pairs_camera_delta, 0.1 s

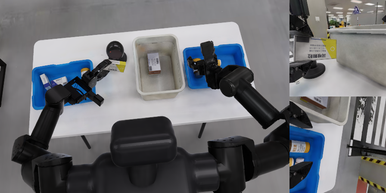R 263 -194 1249, -6 -47 88, 97 -22 -6, 81. L -182 -154 1296, 60 -58 55, -24 53 82, 56. Camera 1296, -2 -35 -94

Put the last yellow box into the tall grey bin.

R: position x=-41 y=+9 z=-30 rotation rx=+3.7 ry=+0.3 rz=-3.3 grip=-1 | L: position x=+0 y=-2 z=+0 rotation rx=+0.0 ry=+0.3 rz=+0.2 grip=-41
